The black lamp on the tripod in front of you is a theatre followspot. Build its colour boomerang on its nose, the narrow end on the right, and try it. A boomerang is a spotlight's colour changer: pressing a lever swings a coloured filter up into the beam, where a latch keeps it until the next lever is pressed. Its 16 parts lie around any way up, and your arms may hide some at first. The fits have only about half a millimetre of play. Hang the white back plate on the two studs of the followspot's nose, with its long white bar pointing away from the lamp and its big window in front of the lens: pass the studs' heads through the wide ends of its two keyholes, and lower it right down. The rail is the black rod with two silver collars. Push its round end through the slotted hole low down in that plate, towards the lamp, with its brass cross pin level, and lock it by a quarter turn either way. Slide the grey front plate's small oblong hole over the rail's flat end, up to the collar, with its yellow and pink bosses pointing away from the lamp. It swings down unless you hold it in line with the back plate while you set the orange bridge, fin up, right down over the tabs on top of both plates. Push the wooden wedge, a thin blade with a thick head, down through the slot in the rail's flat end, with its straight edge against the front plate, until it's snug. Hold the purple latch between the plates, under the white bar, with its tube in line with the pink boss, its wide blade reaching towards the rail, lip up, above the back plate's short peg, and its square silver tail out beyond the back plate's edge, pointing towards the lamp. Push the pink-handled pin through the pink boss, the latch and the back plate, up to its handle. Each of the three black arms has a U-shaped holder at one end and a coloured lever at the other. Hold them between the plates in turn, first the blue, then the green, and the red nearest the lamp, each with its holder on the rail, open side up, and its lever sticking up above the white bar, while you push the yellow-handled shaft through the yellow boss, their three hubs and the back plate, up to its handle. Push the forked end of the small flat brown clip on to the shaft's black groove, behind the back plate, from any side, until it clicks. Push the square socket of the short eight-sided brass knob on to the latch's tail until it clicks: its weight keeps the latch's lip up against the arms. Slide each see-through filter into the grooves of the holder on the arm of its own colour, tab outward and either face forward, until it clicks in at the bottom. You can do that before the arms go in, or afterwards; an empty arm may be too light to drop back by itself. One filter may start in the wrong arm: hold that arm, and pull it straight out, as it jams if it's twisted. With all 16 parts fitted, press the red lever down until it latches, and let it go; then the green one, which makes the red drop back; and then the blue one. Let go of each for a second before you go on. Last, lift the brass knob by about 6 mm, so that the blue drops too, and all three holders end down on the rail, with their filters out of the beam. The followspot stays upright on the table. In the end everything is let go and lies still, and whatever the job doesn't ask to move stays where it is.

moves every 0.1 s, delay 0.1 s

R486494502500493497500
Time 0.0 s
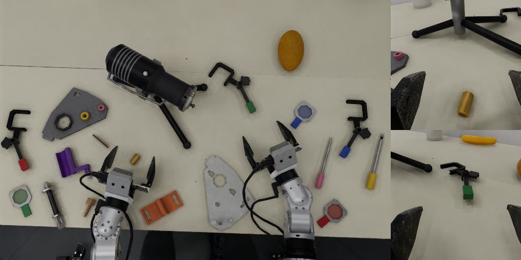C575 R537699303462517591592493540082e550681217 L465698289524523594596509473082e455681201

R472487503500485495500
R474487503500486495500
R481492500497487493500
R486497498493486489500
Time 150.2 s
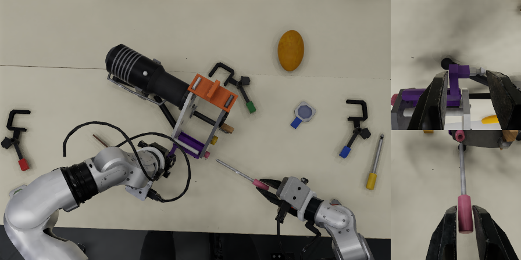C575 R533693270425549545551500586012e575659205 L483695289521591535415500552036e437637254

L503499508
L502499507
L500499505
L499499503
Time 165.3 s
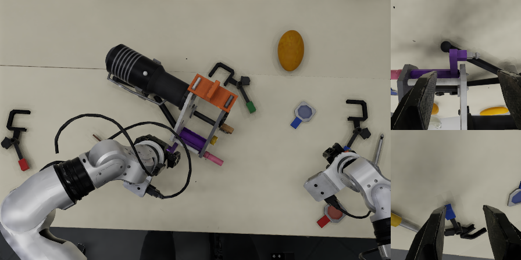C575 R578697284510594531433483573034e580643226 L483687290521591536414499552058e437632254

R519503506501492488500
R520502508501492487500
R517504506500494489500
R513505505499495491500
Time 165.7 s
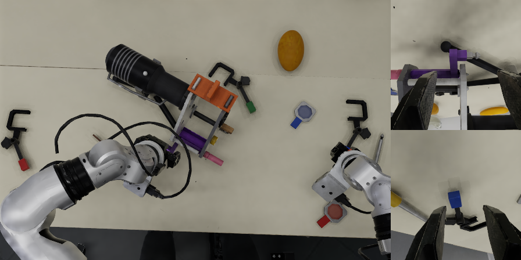C575 R583698286520592533425493565034e579643228 L483687290521591536414499552058e437632254

R511505505499496493500
R510504505499496493500
R510504504499496494500
R510504504500496494500
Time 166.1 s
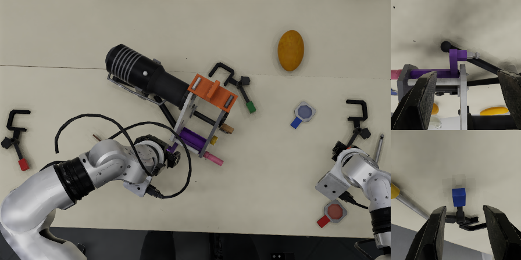C575 R586700288525591533420500560034e579644230 L483687290521591536414499552058e437632254

R509503503500498495500
R507501503500499497500
R504499502
R504498501
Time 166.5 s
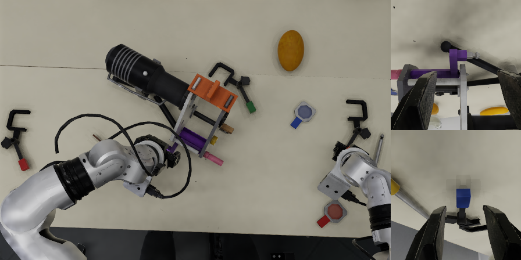C575 R587701288527591533418504557034e578645231 L483687290521591536414499552058e437632254

R503498501
R504498501
R503498501
R502498501
R501498501
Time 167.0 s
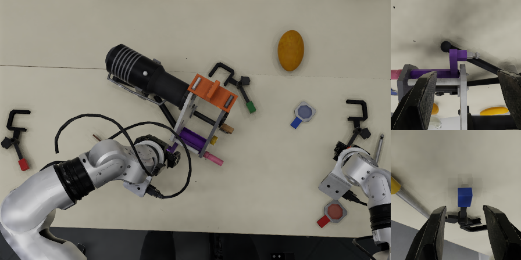C575 R588701288527590533418504557034e578645231 L483687290521591536414499552058e437632254

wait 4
R501506502
R502510503
R503513503
R502512502500500499500
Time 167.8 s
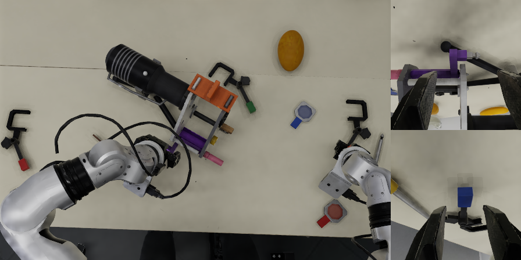C575 R588702289528590533419504558034e578646232 L483687290521591536414499552058e437632254

R501509501
R501508501
R501510500
R500511500
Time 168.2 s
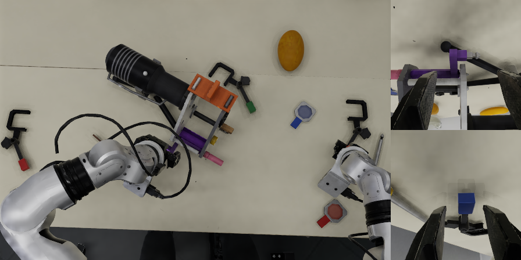C575 R589705290529590534419504558034e577647233 L483687290521591536414499552058e437632254

R500510501
R500506501
R500504500
R499502500499500500466
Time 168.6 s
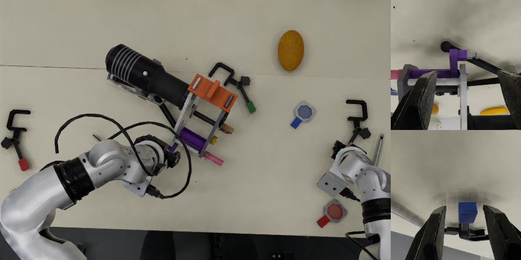C575 R590707290529590534419504558034e576649234 L483687290521591536414499552058e437632254

R498502499499500500466
R498502499499500500480
R498502499499500500485
R499503499499500500485
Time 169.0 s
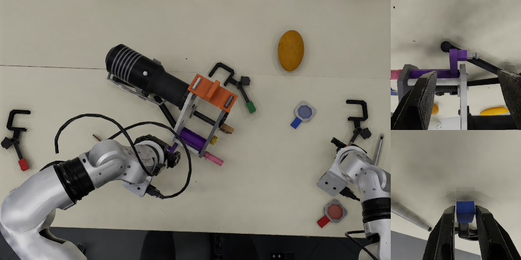C575 R590707290529590534419504559016e576649234 L483687290521591536414499552058e437632254

R499502499499500501485
R499502499
R498502498
R499502498
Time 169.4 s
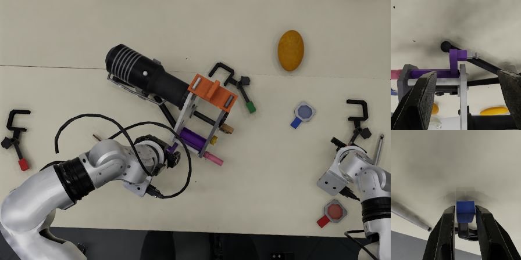C575 R590707291529590533419504559016e576649234 L483687290521591536414499552058e437632254

R499502499
R500502499
R500502498
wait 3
R500491499
R500482500
R494475499503500507490
R488471501507500514490
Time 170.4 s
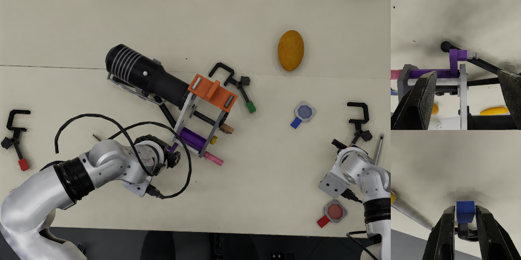C575 R590706289528591531419506558016e577647233 L483687290521591536414499552058e437632254

R482472503510500519490
R477475504511499522490
R475478505511500523490
R475478506511501523490
